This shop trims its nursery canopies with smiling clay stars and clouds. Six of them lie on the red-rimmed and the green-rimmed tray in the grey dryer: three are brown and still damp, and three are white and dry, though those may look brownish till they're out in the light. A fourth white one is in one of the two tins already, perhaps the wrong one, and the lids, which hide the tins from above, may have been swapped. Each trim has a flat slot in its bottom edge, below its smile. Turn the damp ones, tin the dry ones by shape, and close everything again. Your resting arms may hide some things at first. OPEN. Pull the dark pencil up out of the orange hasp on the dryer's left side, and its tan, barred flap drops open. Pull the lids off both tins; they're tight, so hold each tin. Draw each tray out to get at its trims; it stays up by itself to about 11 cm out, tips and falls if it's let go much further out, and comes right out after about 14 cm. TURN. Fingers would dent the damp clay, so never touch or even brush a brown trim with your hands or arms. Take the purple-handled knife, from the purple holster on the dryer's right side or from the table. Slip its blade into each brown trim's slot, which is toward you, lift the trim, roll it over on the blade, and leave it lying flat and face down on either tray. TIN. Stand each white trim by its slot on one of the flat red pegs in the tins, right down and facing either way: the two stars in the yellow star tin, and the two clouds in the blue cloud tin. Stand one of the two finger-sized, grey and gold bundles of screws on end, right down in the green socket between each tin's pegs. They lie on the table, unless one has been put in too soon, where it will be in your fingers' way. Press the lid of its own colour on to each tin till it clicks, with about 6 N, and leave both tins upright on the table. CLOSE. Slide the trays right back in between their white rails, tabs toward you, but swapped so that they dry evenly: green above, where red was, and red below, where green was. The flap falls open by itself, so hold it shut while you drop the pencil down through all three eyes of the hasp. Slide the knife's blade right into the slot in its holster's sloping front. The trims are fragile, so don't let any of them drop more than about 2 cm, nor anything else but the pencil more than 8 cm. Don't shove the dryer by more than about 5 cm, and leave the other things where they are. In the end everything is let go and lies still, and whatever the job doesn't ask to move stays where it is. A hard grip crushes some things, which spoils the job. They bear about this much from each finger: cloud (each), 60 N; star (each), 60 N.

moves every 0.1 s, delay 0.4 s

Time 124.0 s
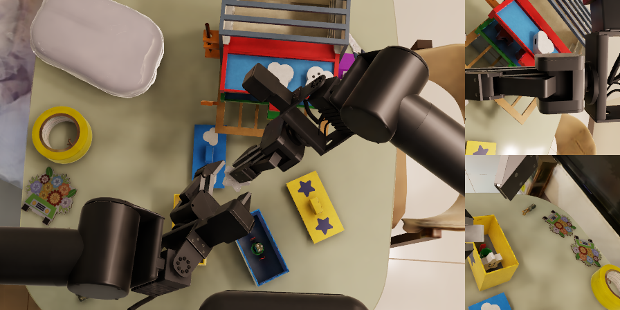C577 R498735294433567468521559578016e592682264 L495726291546556568561535429063e389677249

R484512482510494494490 L463519511493502495500
R483513481509494494490 L463520511492503494500
R484512480508494495490 L463519511493503495500
R484512481509494495490e485500505 L463519511494503495500
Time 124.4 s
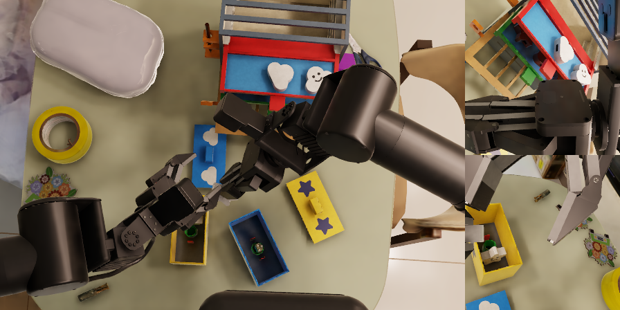C577 R492740288442577473520545587016e589684265 L484731295556558560559523423063e379667236

R483513481510494494490e483498507 L464519511493503495500
R485512483510494494490 L464519511493502496500
R482514479511492493490 L478511507496501498500
R479518475513492492490 L490506502
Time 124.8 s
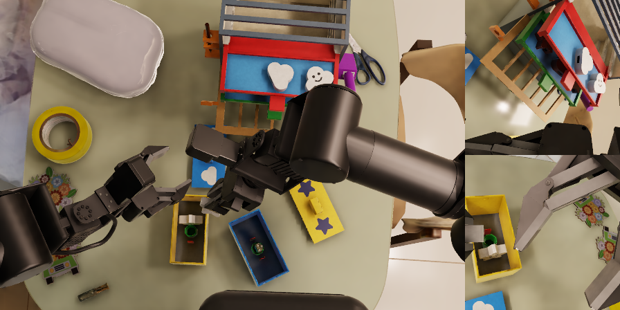C577 R486745283450585481518531593016e583686266 L471737299565557550556509417063e375661229

R476520472513492492490e464504503 L498502499
R478522473511492493490e465500503 L498502499
R489527487507495495490 L499502499
R496528494502498498490 L499502499
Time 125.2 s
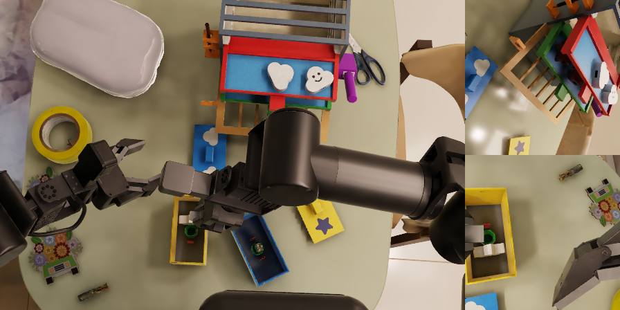C577 R480751277461592493513513598016e575687268 L461742303570557544553501415063e375660227

R501526498 L499502499
R500519497e498498502 L499502500
R499515497e498497502
R501512500
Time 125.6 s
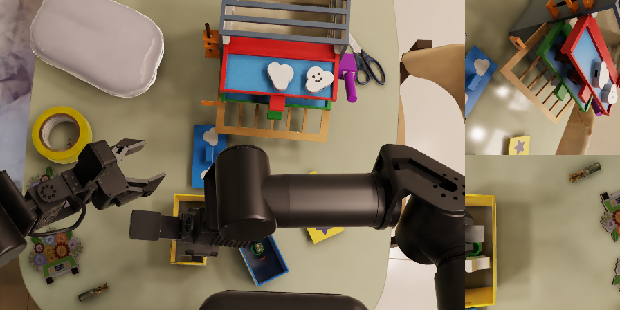C577 R473761270468595502505499600016e564689268 L461742303570557544553501415063e375660227

R500511499
R499509499
R499508498
R499508498
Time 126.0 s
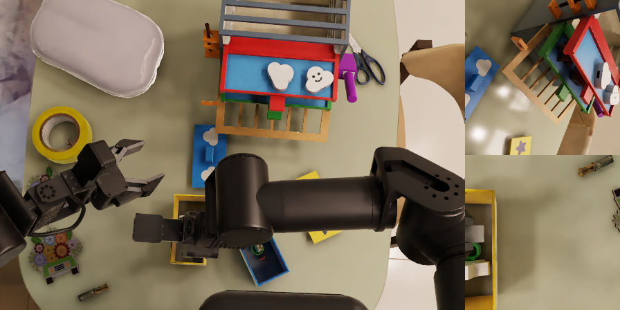C577 R474768269469595502505500600016e563689268 L461743303569557544553501415063e375660227

R500508497
R500508497
R499505498
R499502499
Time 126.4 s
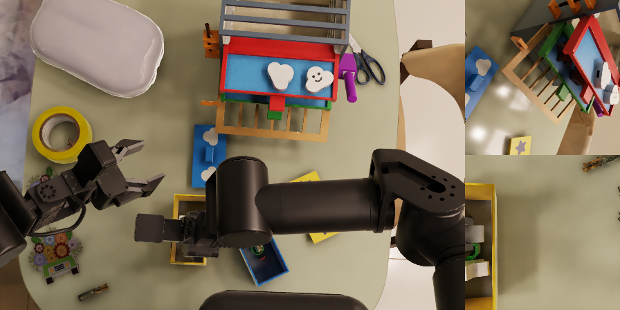C577 R474771270469595502505499600016e563690268 L461743302569557544553501415063e375660227

R499500498
hold
hold
hold
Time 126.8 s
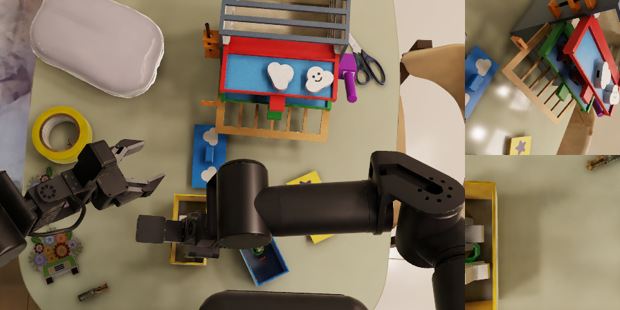C577 R474774270469595502505499600016e563690267 L461743302569557544553501415063e375660227

hold
R499503498
R498506497
R499505497
R500504499
R500504501
R500505501
R500505500
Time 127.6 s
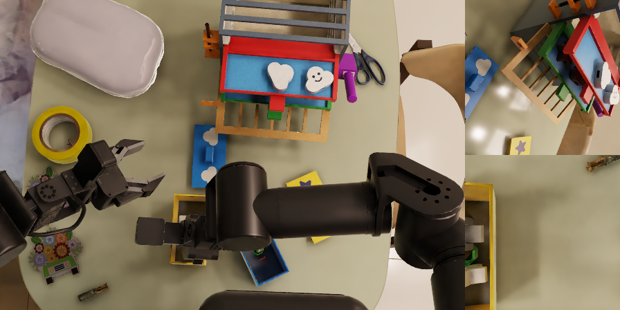C577 R473775269469595502505499600016e562691267 L461743302569557544553501415063e375660227

R500505500e501507495
R500506500e501508495
R501505500
R503505500
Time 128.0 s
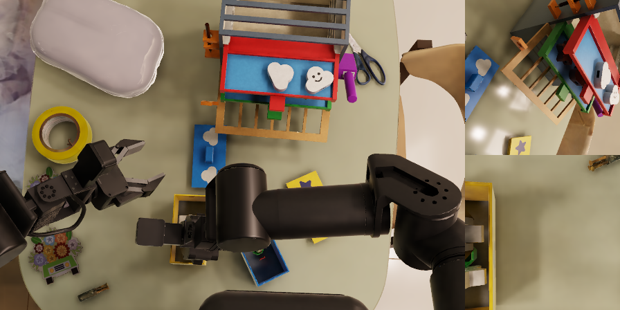C577 R473776269469595502505499600016e562691267 L461743302569557544553501415063e375660227

R504505500
R504504500
R504504500
R504505500
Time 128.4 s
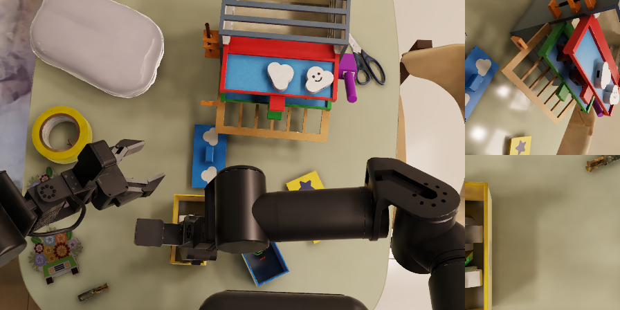C577 R472777269468595502504499600016e563693266 L461743302569557544553501415063e375660227

R504505500
R504504500
R504504500
R504504500
R504504500
R504505500
R504505500
R504489501500500502490
R504475502500500505490
R501481504500500505490
R500496505
R501504501
R501506501e499506496
R501508501e499507495
R501506500
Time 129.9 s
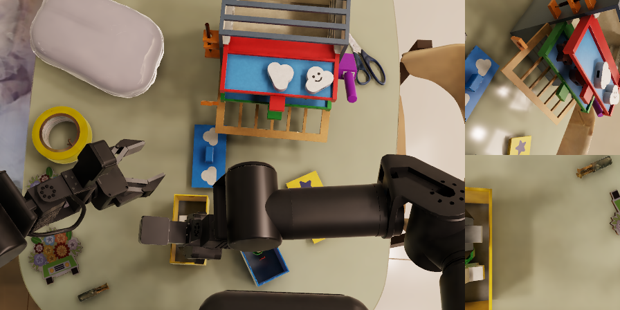C577 R473771269463593502504500600016e567692266 L461743302569557544553501415063e375660227

R501503501
R501501501
hold
hold
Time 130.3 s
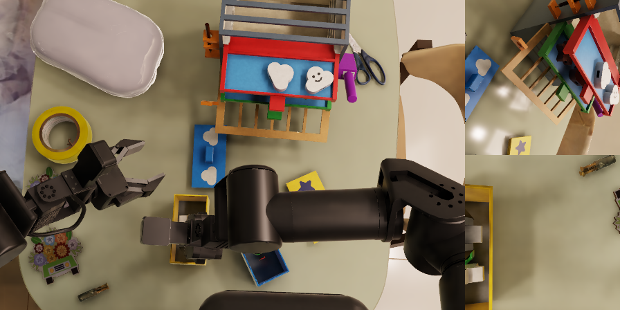C577 R473773269463593502504500600016e567693265 L461743302569557544553501415063e375660227

R501504501500501500490
R502507500500501502490
R502505500
R502504498
R499502499
R499504499
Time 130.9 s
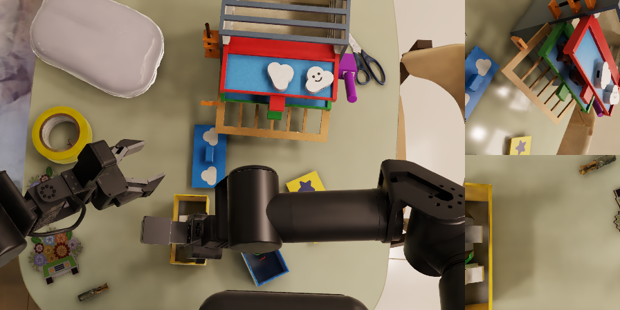C577 R473774269462592502505500600016e567694265 L461743302569557544553501415063e375660227

R500505500
R500505499
R500505499e498506495
R501504500e499506496
